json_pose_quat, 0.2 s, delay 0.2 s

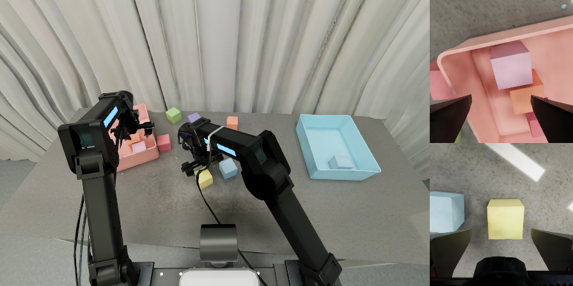R 362 57 100, 0 1 -100, -48 88 0, 83. L 516 353 130, 17 8 -98, -18 98 5, 71. Camera -1 2 759, 60 1 -80, -1 -100 -2
{"right": {"position": [0.362, 0.057, 0.100], "rotation": [0.003, -0.248, 0.969, 0.003], "gripper": 0.083}, "left": {"position": [0.516, 0.353, 0.130], "rotation": [0.086, -0.087, 0.992, 0.032], "gripper": 0.071}}

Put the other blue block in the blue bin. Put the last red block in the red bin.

{"right": {"position": [0.381, 0.004, 0.116], "rotation": [0.102, -0.225, 0.969, 0.023], "gripper": 0.084}, "left": {"position": [0.533, 0.309, 0.155], "rotation": [0.085, 0.180, 0.975, 0.103], "gripper": 0.081}}
